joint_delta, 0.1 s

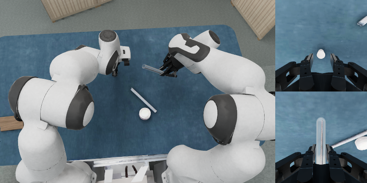R joints -44 15 42 -133 31 134 13, 498 -171 125, -6 53 -85, -99 -10 0, 21. L joints -19 23 1 -125 -1 148 21, 534 78 56, -1 0 -100, -99 -11 1, 39. Camera 15 -27 1162, 34 -1 -94, -1 -100 1

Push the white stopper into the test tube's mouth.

R500500500500500500500479 L502513499502498515502501
